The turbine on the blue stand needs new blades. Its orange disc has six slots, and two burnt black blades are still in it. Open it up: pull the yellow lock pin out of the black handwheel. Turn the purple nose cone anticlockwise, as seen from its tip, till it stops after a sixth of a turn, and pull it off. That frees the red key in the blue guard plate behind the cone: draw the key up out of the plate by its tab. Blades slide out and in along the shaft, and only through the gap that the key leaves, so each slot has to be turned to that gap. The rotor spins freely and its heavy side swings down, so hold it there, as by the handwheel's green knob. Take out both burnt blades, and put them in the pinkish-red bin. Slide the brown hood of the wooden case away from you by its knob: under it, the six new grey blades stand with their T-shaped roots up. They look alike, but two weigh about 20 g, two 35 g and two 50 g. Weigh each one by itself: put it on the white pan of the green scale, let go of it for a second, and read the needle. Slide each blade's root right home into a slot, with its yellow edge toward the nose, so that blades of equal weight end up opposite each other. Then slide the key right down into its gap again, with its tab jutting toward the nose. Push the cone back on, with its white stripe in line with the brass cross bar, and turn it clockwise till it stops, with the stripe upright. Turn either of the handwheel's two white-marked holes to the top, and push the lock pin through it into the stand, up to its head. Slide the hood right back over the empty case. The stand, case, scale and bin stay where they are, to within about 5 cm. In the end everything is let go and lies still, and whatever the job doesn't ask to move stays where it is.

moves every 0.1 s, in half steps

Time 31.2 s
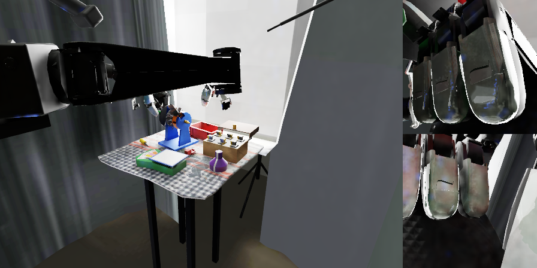C522 R504561494420548535477529407024 L457574488549555432570521568015

R477432460553488524500
R442438433560486534500
R422458405558486535500
R415508396540504540500
R411542399529520546500
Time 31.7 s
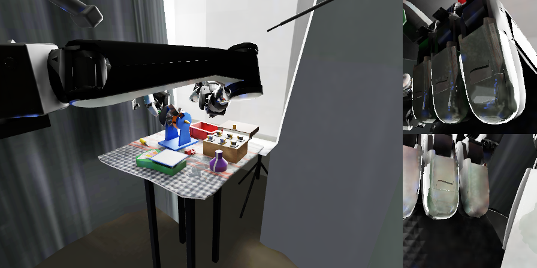C522 R491552477412505547465559427024 L457574488549555432570521568015

R415572420513532547500
R428590438502538542500
R439556479499520527500
R446518510501504512500
R458496527
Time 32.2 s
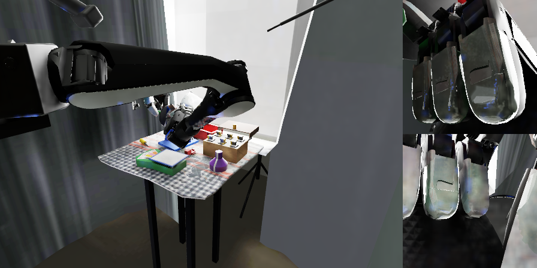C522 R476566470423486562440550437024 L457574488549555432570521568015

R472494529
R484500519500500500474
R491502508500500500474
R498502501500500500486
R500502500500500500494
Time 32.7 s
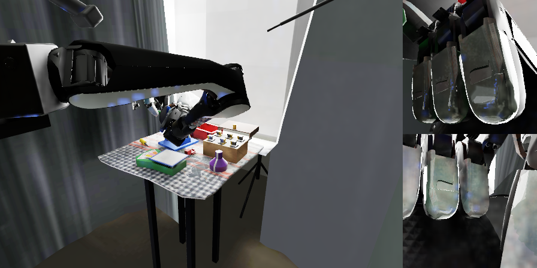C522 R474565473423485562440550438010 L457574488549555432570521568015

R500502500500500500494
R501502502500500500494
hold
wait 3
R504500495
R508502490
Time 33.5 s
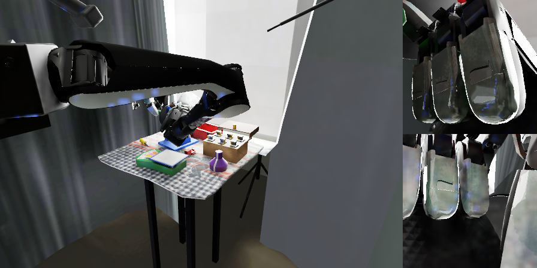C522 R474565473423485562440551438010 L457574488549555432570521568015

R509502489
R513502486
R513502486
R509502489
R510500490
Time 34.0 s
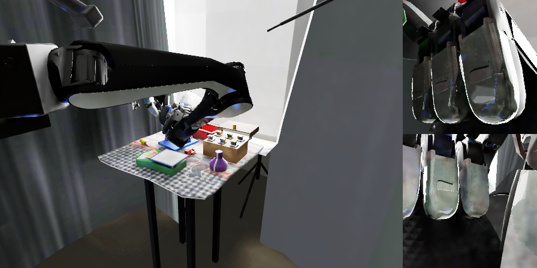C522 R476565471423484562440551438010 L457574488549555432570521568015

R511500488
R509502489
R511502488
R511500488
R510500490
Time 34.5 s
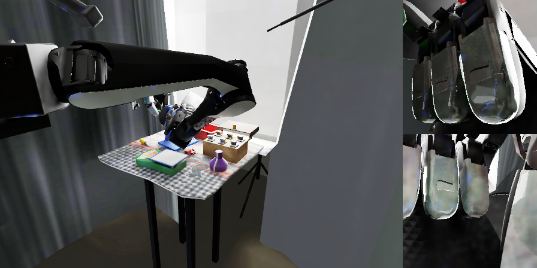C522 R478565469423485562440551438010 L457574488549555432570521568015

R512500489
R513500486
R509498489
R505498494
R503498498
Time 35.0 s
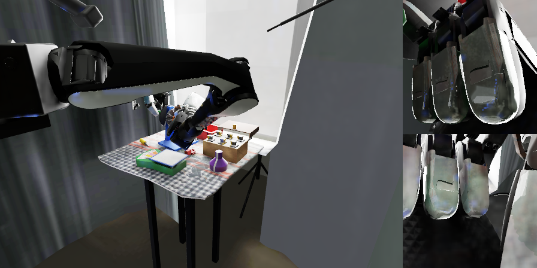C522 R480565467423485562440550438010 L457574488549555432570521568015

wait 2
R521480502493502493494
R541462510486504487494
R558452555474506477494
R576442599466512465494
R596448628467518462494
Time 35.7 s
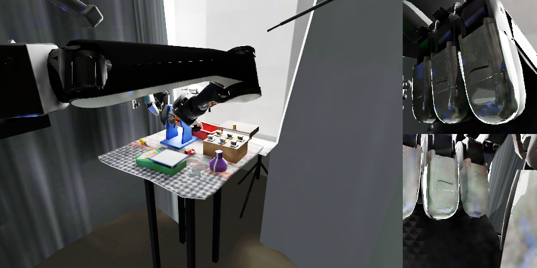C522 R483564476422518559451540423010 L457574491551556435569518570015

R606460639471520462494 L498500490
R608502632472524456494 L496502481495504503490
R591544617465522461494 L501504470492506503490
R527606581456510467494 L506502474494506502490
R488624567458504471494 L507500478493504500490
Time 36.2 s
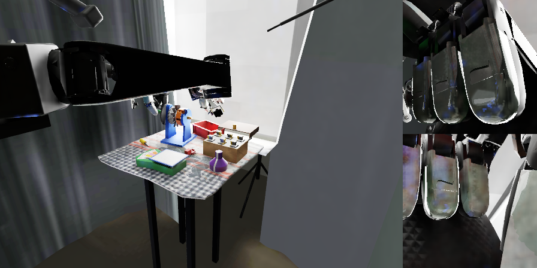C522 R508573501448563558452535420010 L455575492551558436568519571015

R480608545472502481494 L506500481496504501490
R482590527487502492494 L507498483
R492576513495500496494 L506500484
R501570504 L507498485
R503544501499500498524 L506500488
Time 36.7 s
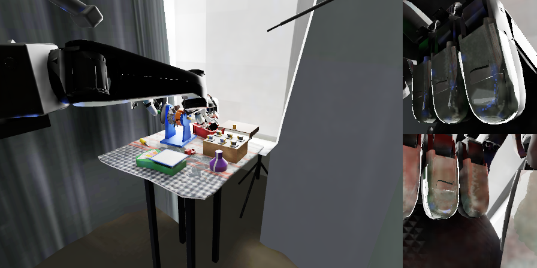C522 R505592506453571552454530417010 L455575491550558435568520570015

R500518500499500498524 L506500491
R501510497497500499516 L506500491
R495510496497500499511 L504500492
R492512496496498501508 L504500492
R492512496496498501507 L505500494
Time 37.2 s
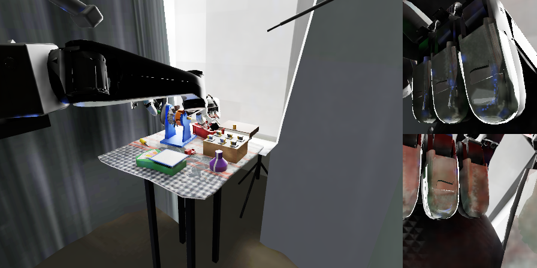C522 R507592506455571553453531418022 L455575491550558435569520570015

R492512496498498501506 L505500494
R495510496498498501505 L505500494
R495510496497498499505 L505500494
R495510496498500501505 L505500494
R495508496498500501505 L505500494
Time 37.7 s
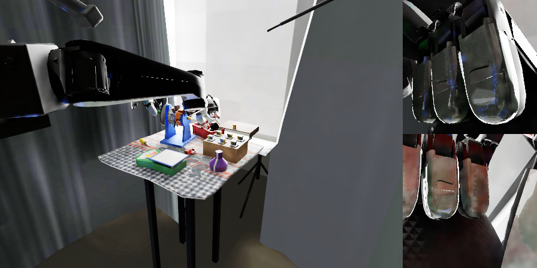C522 R507592506455571554453531418023 L455575491550558435569520570015

R495508496498498501505 L505500494
R495508496498498501505 L505500494
R495508496498498501505 L505500494
R496508498498498501505 L505500494
R496508498498500501505 L505500494
R498480497498500501505 L505500494
R495452496498500501505 L505500494
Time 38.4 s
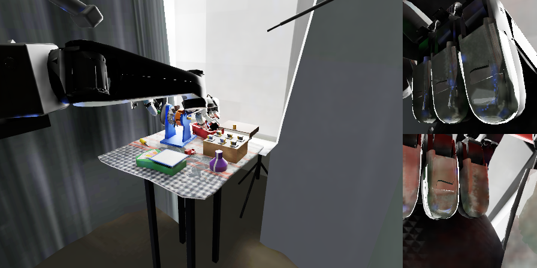C522 R506592505454573551453529417024 L455575491550558435569520570015

R495426496502498506506 L505500494
R499404498504500509506 L505500494
R492378478504498524514 L505500494
R489362456505496538514 L505500494
R486398427504494551517 L505500494
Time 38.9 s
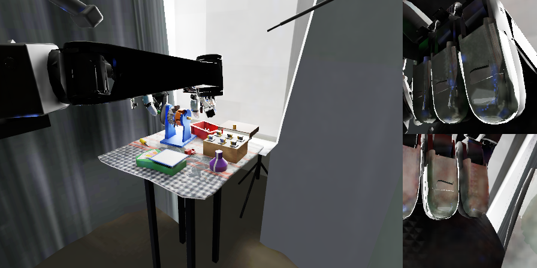C522 R497574498436562545454516413032 L455575491550558435569520570015

R483442409501494558514 L505500494
R488506409498496550510 L505500494
R494540424498498540507 L505500494
R508532455499498516505 L505500494
R511504485500500500505 L505500494
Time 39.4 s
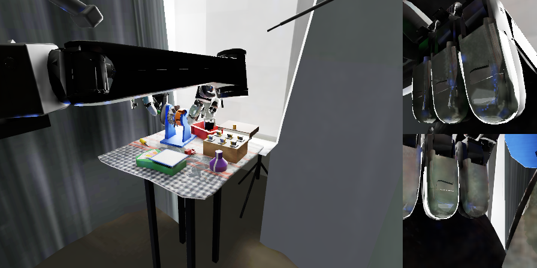C522 R492579480417538540456497410040 L455575491550558435569520570015

R512480506505502497505 L505500494
R510478508 L505500494
R510482508 L505500494
R510482508 L505498494
R509486506 L505500494
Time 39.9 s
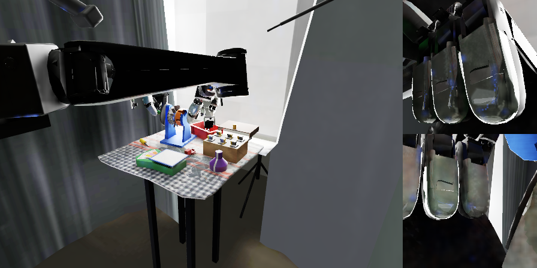C522 R492577481417538540456499410041 L455575491550558435569520570015

R508492504 L505500494
R507496503 L505500494
L505500494
L505500494
L505500494
R490506507 L505500494
R481510515 L505500494
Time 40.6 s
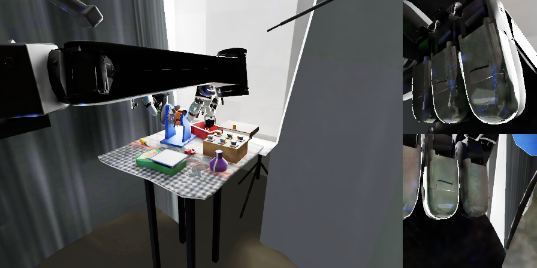C522 R493576482418538542455500411041 L455575491550558435569520570015

R475516517 L505500494
R467520516 L505500494
R476518507498498501460 L505500494
R487510502498500501460 L505500494
R497504499500500500474 L505498494
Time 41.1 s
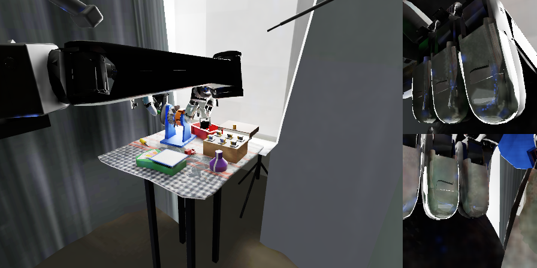C522 R488579484417538541456500410025 L455575491550558435569520570015

R502504499500502500479 L505500494
R502502499500502500479 L505500494
R503502501498502501479 L505500494
R502502489500510500490 L505500494
R504500478500518500490 L505500494
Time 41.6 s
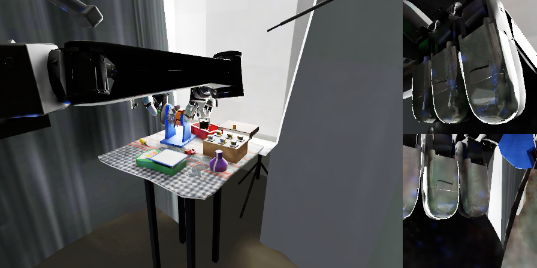C522 R488579484419538544453501412025 L455575491549558435569520570015

R500502468500520500490 L505500494
R499502467498518501490 L504496499
R496502466498518501490 L503494505
R494502467498520501490 L502494510
R496502476498512501490 L499496513
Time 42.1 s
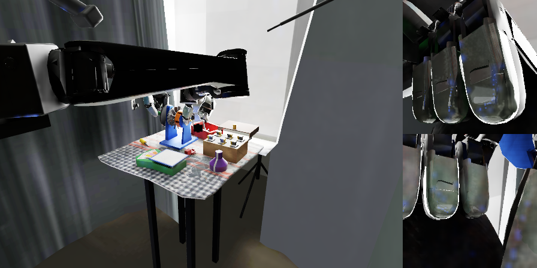C522 R488579477427538556439501420025 L456575488548556433570522568014

R494502480498510501490 L496498512
R492502478499510503490 L496500512
R492502478499510503490 L495500513
R494502485498506501490 L494502512
R494502485498506501490 L494502512
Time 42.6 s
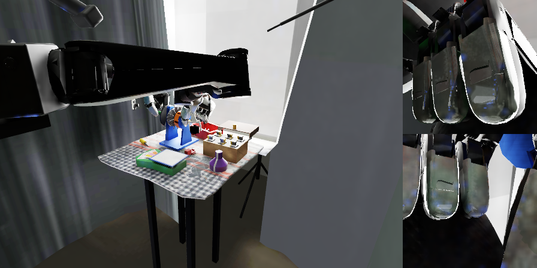C522 R487579474432538562433501426025 L457574488548555432570522568013

R492502481499508503490 L495502511
R492502478499510503490 L496502508
R494502480498508501490 L497502507
R494502487 L497500507
R494502492 L497500507
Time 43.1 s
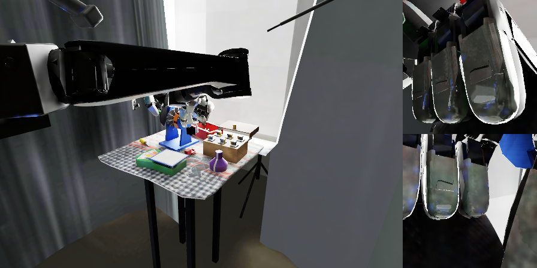C522 R487579472436538567428501430025 L457574487549555432570522568013

R495502493 L496502508
R495502493 L497502507
R497502495 L497502507
R497502495 L496502505
R497502495 L496502505
R497502495 L498502504
R497502495 L498502504
R497502495 L498500504
R497502495 L498500504
R497502495 L498500504
R497502495 L498500504
R497502495
R497502495
R497502495498498501524
R497502495499498503524
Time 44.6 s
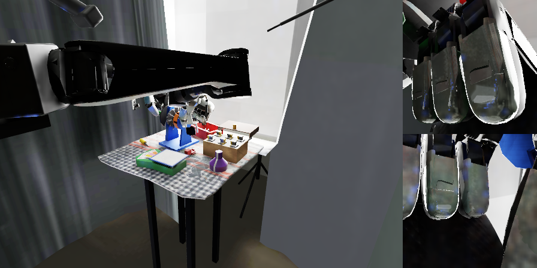C522 R487579471436538567428501430028 L457574487549555432570522568013

R497502495498498501517
R497500499500498500511
R496498501500498500508
R496498501500500500506
R498500501500500500505
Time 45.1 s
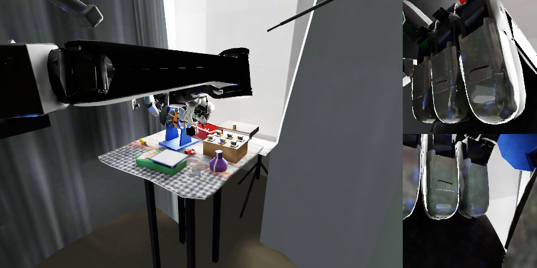C522 R487579471435538566429500430038 L457574487549555432570522568013

R498500501500500500505
hold
R515484487
R531468474
R545472466509484492500
R555484467517468483500
R561504462511452473500
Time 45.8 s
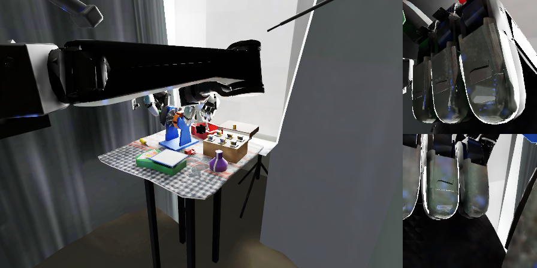C522 R493574466428538557442511419039 L457574487548555432570521568013

R565512460503446466500
R569514462492448464496
R573516462483450461500
R567514466471458462500
R567514471464466455500
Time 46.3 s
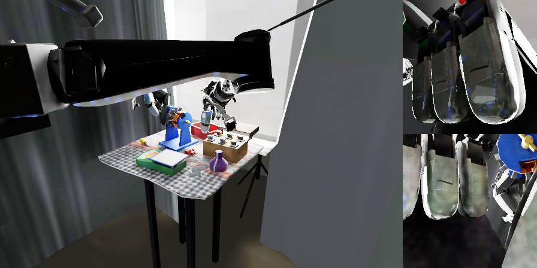C522 R506578457426565517487511401039 L457574487548555432570521568013

R552506474459480458500
R559510473452488445500
R560512471446498433500
R555510474449508430500
R540508477461514430494
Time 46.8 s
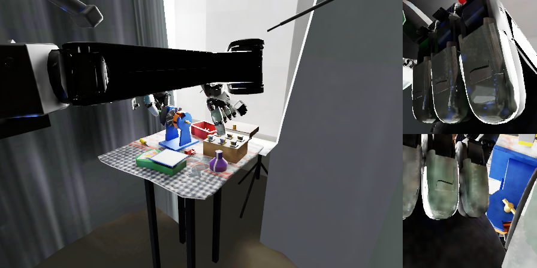C522 R522580450465592485485478404038 L457574487548555432570521568013

R528510478468520430494
R526512477479524427494
R521516478488526426500
R518518477500526427500
R518518480511526432500
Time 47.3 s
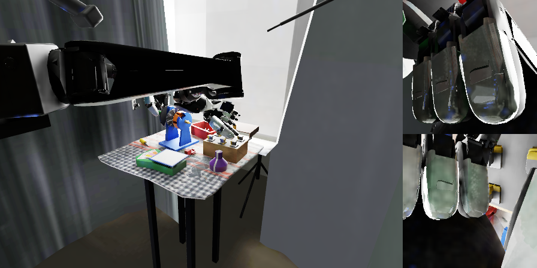C522 R531581444521595479449492414032 L457574487548555432570521568013

R507514485506514459500
R495512493498504487500
R494504502
hold
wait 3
R501510502
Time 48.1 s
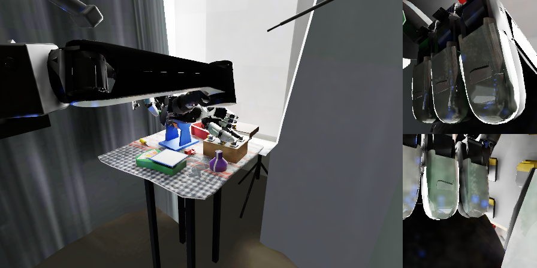C522 R531583443531593479446499416032 L457574487549555432570521568013

R501518502
R500522500
R496516501
R496514501
R498516501
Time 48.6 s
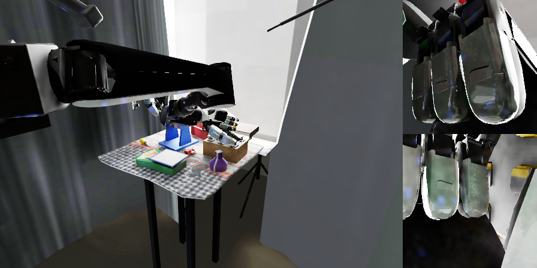C522 R532586443532592479445500417032 L457574487549555432570521568013

R498518501
R498520501
R498514501
R497512499499498503470
R496512498499498503470
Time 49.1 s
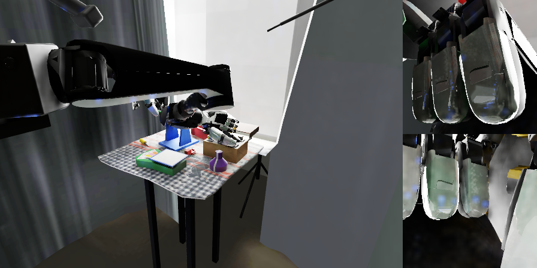C522 R532588443533592480445501416016 L457574488549555432570521568013

R496508498498500501484
R496506498498500501491
R496506498499500503491
R496506498499500503491
R499506498
R499504498
R499504498
R499504498
R499504498
R499504498
R497504499
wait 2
R502468499
R503432498
R504406502
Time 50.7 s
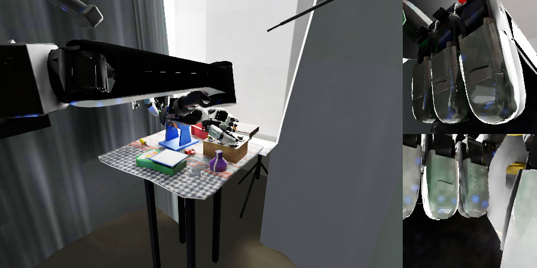C522 R531584442528593477445496416013 L457574488549555432570521568013

R507390507505500494491
R490410502517482507491
R472430495529464521491
R450448484537452535491
R438458477539448546491
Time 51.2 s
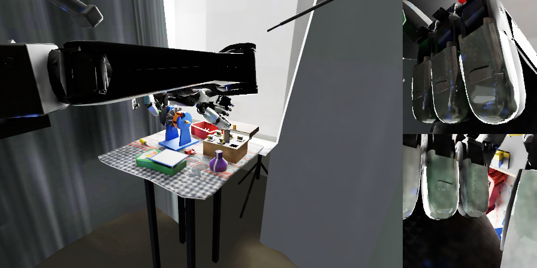C522 R523571441510600499466503406013 L457574488549555432570521568013

R422472471536450555491
R406482470530448557491
R410488465519456560491
R414490464512458560491
R420506473503458561491
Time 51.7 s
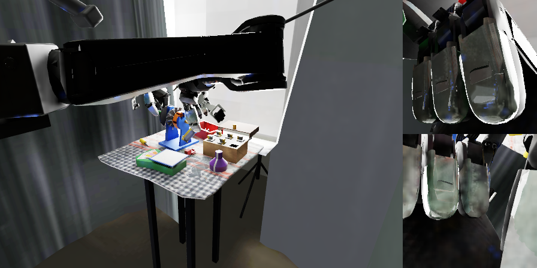C522 R494571434447584508501510401013 L457574488549555432570521568013

R425524476492456559491
R443548484480460555491
R457564491469460550491
R484568499480470524491
R501562509493486505491
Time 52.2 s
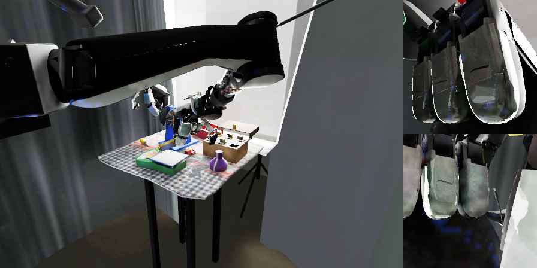C522 R480583429417551477526499403013 L457574488549555432570521568013

R500552507
R503550505501498494491
R507534503503498493526
R506516501501498494526
R508506504503498493518
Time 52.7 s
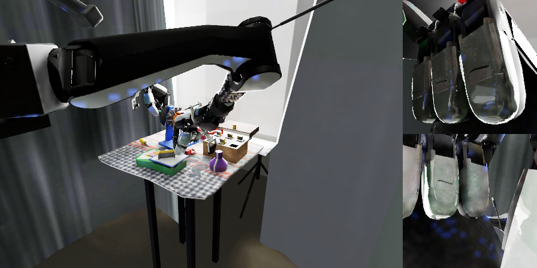C522 R479590429416550477526499404023 L457574488549555432570521568013

R509504506503498491513
R511504505502498492509
R508502504503498493506
R506500505504498495505
R505500504502500496505
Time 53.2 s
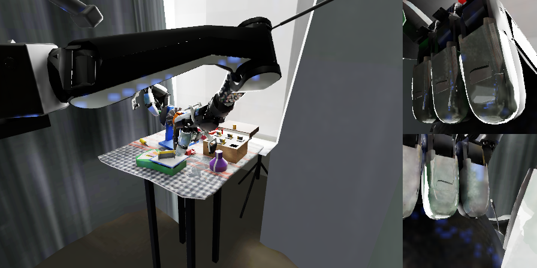C522 R480590430418552477527500404029 L457574488549555432570521568013

R503500501501500497505
hold
hold
hold
hold
R513474505
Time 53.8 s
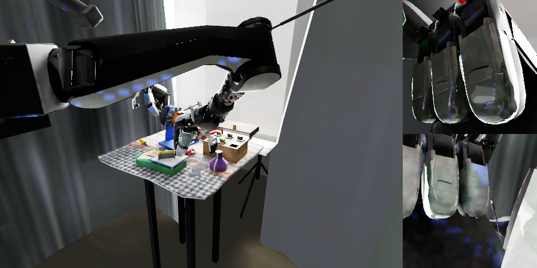C522 R480590430418552476527499404029 L457574488549555432570521568013

R527448511501500497500
R534460520517502464500
R536484524528504435500
R517500515525502427500
R508506512522498426500
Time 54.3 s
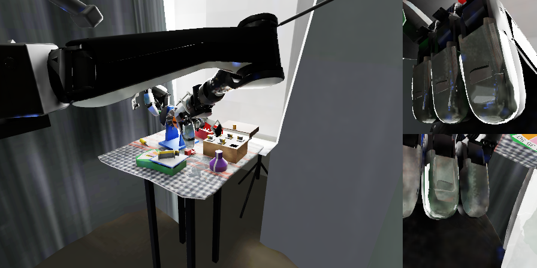C522 R490585435450586488527503404029 L457574488549555432570521568013

R509510513514498429500
R505512511510502434500
R495510506505500462500
R483508500500498490500
R490504500
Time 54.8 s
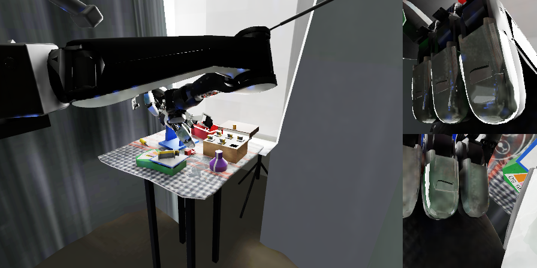C522 R490586437483598495528500404029 L457574488549555432570521568013

hold
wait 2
R469502483500504500500
R436504467
R403504455500502500500
R384506452499500503500
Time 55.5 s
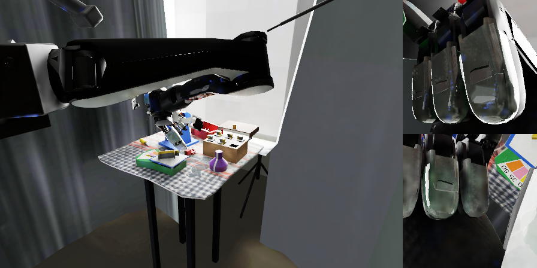C522 R481587431485599496522500403029 L457574488549555432570521568013

R414518467
R449530482
R480538492
R495540496
R499526498499502498469
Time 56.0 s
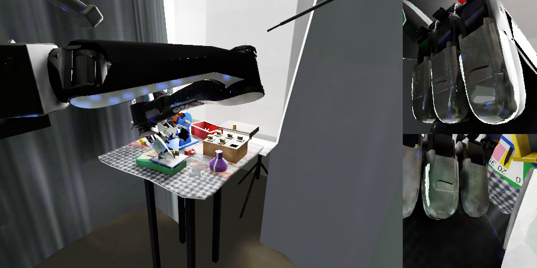C522 R472593428484599496523500403025 L457574488549555432570521568013

R499512498499502498469
R497502499500500500483
R498500501500500500494
R498500501500500500494
R498500501500500500494
